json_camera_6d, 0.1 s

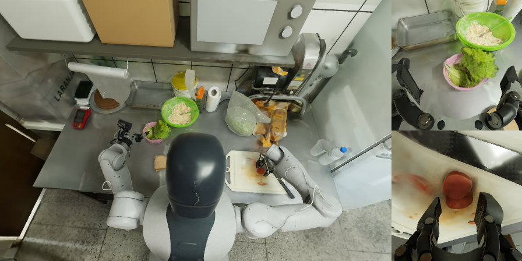R 427 255 1182, -2 51 86, 76 56 -32, 54. L -331 -15 1068, 33 -64 69, 94 31 -15, 121. Camera 1167, 1 -51 -86
{"right": {"position": [0.427, 0.255, 1.182], "rotation": [0.648, -0.647, 0.402, 0.761, 0.563, -0.322], "gripper": 0.054}, "left": {"position": [-0.331, -0.015, 1.068], "rotation": [0.117, -0.699, -0.705, 0.937, 0.313, -0.155], "gripper": 0.121}}

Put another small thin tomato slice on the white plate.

{"right": {"position": [0.426, 0.258, 1.184], "rotation": [0.642, -0.651, 0.405, 0.767, 0.557, -0.320], "gripper": 0.034}, "left": {"position": [-0.331, -0.015, 1.068], "rotation": [0.117, -0.699, -0.705, 0.937, 0.313, -0.155], "gripper": 0.121}}
